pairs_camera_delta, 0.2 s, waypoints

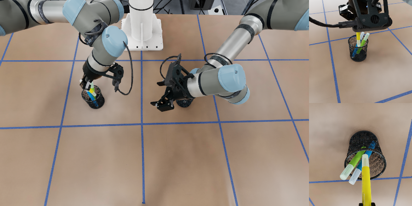R -300 -85 706, -61 31 73, -4 91 -42, 14. L 3 -35 670, -71 10 69, 27 -87 41, 87. Camera 812, 5 -41 -91

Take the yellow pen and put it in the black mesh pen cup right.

R: position x=+2 y=+10 z=+21 rotation rx=+0.0 ry=-0.2 rz=+0.1 grip=-14 | L: position x=+0 y=+0 z=+0 grip=+1
